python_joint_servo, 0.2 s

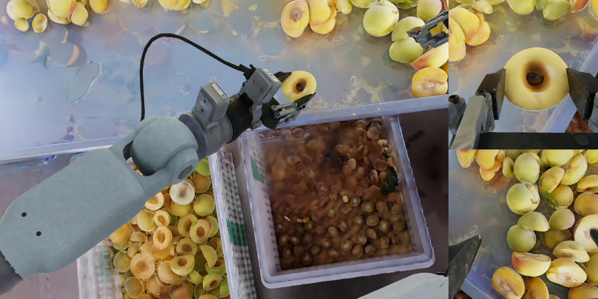R joints -57 -47 7 127 125 -18 -1, 424 -337 542, 55 14 -82, 24 -97 0, 101. L joints 132 54 -83 -111 -93 9 6, 441 -107 482, 21 -77 -61, -97 -26 0, 53. Camera 135 -67 1249, 32 17 -93, -39 -88 -29
right.servo_j([-1.003, -0.821, 0.115, 2.223, 2.181, -0.311, -0.025])
right.gripper.move(0.101)
left.servo_j([2.309, 0.951, -1.440, -1.943, -1.619, 0.149, 0.096])
left.gripper.move(0.053)

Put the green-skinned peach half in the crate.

left.servo_j([2.279, 0.873, -1.408, -2.059, -1.593, 0.151, 0.060])
left.gripper.move(0.049)
